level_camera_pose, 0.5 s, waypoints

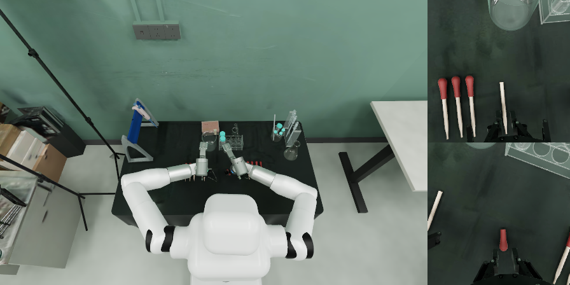R 85 1233 559, -13 94 32, 92 -1 39, 22. L -68 1234 564, 0 94 35, 100 -1 1, 15. Camera 1283, -1 85 53, 100 1 0
R521808390487594532592499539022 L483808391500594535600499501015

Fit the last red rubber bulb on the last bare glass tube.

R520817392487594531592500539022 L483815393499594533600501501016
